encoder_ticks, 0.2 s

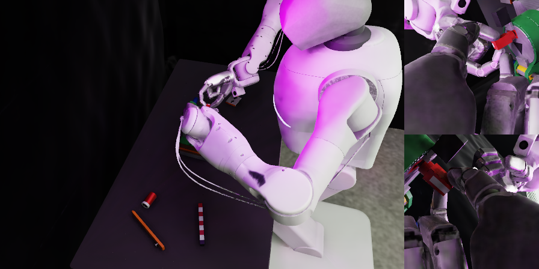R joints 85 -49 -23 114 -56 -42 -5, 406 15 209, 10 87 -48, -99 11 1, 12, tips -45 -84 197, -43 -102 196, -28 -77 98, -6 -78 91, 12 -85 82. L joints 60 -61 29 106 -56 30 -14, 390 78 235, -42 -69 -59, 89 -21 -40, 38, tips -50 73 197, -48 120 197, -26 79 99, -6 81 93, 13 87 83. Camera 227 890 994, 16 -67 -72, -97 -22 0
3011,1492,1789,3344,1411,1566,1990,12,-45,-84,197,-43,-102,196,-28,-77,98,-6,-78,91,12,-85,82,2734,1353,2373,3257,1410,2391,1884,38,-50,73,197,-48,120,197,-26,79,99,-6,81,93,13,87,83

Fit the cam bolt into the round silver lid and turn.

2991,1490,1808,3340,1393,1575,1982,0,-45,-83,197,-43,-102,196,-28,-77,98,-6,-78,91,12,-85,82,2734,1353,2373,3257,1410,2391,1884,40,-50,74,197,-48,119,197,-26,79,99,-6,81,93,13,87,83
